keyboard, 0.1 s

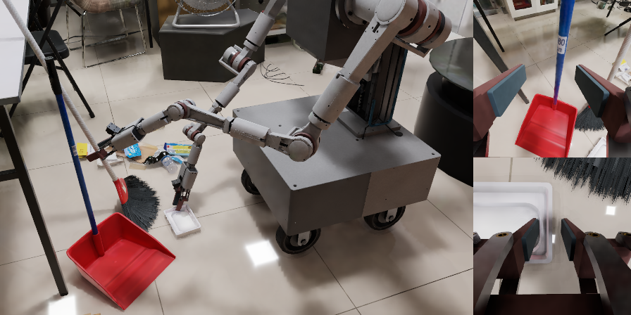R -249 1176 1368, -33 93 -16, -44 0 90, 30. L -428 719 1082, -83 53 19, 22 0 98, 61. Base. Camera 1209, 0 56 83, 100 0 0

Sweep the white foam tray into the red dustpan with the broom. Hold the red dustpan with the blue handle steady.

R> a1 r3 z9 L> a3 f1 w1 x1
